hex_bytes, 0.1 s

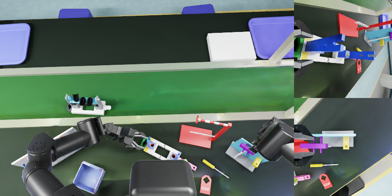R 458 1031 190, -8 99 -10, -61 -13 -78, 27. L -40 1183 242, 79 58 -20, -26 3 -96, 47. Camera 1252, -2 92 38, 100 2 0

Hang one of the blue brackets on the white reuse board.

800800800800800800BD57DD7F68007877DF81D8D7
